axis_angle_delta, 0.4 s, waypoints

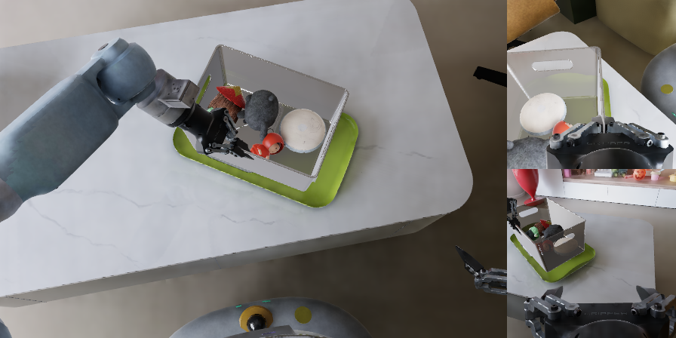R 195 -385 242, 78 23 -59, 27 -96 -1, 104. L 429 -52 128, -34 -61 -71, -83 55 -7, 3. Camera 117 2 1016, 31 -6 -95, -19 -98 0

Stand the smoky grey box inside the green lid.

right position: -0.1 -0.1 0.0
left position: -0.2 0.0 -0.1; rotation: 0.49 0.86 0.11 0.5; gripper: 3.0
